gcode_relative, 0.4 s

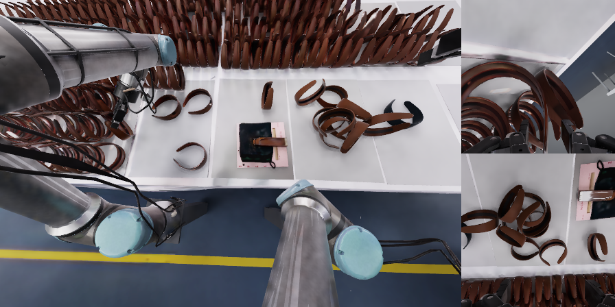R 374 -368 431, 48 -1 -88, 1 100 0, 87. L 370 524 132, -75 49 -44, -66 -58 47, 42. Camera 107 6 644, 29 5 -95, 7 -100 -3

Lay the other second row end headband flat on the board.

T2 G91 G1 X-10.3 Y4.0 Z-8.0 A0.0 B0.0 C-0.2 S12.6
